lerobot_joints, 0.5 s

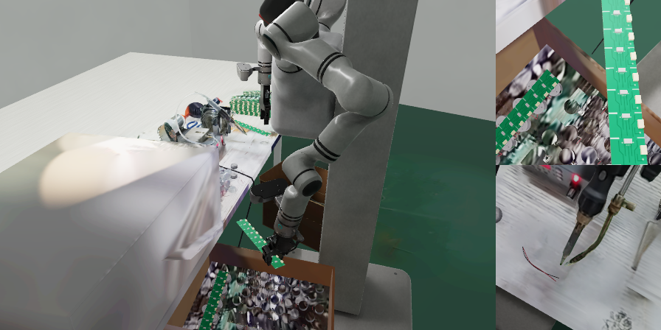R joints 21 82 -117 -129 -122 -104 211, 183 -242 110, 1 0 -100, 51 -86 0, 49. L joints 53 -80 120 95 97 27 -92, -19 330 -34, 23 -21 -95, -69 -73 0, 30. Camera -219 1145 721, 28 -83 -49, -95 -32 0
{"right_j1.pos": 20.8, "right_j2.pos": 81.7, "right_j3.pos": -117.2, "right_j4.pos": -128.9, "right_j5.pos": -122.3, "right_j6.pos": -103.7, "right_j7.pos": 210.8, "right_grip.pos": 77, "left_j1.pos": 52.7, "left_j2.pos": -79.7, "left_j3.pos": 119.7, "left_j4.pos": 94.7, "left_j5.pos": 97.3, "left_j6.pos": 27.0, "left_j7.pos": -91.8, "left_grip.pos": 47}

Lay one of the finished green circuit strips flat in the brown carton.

{"right_j1.pos": 16.2, "right_j2.pos": 79.3, "right_j3.pos": -108.4, "right_j4.pos": -123.0, "right_j5.pos": -120.3, "right_j6.pos": -103.7, "right_j7.pos": 219.8, "right_grip.pos": 78, "left_j1.pos": 56.6, "left_j2.pos": -86.8, "left_j3.pos": 113.2, "left_j4.pos": 81.4, "left_j5.pos": 79.2, "left_j6.pos": 28.0, "left_j7.pos": -81.7, "left_grip.pos": 0}
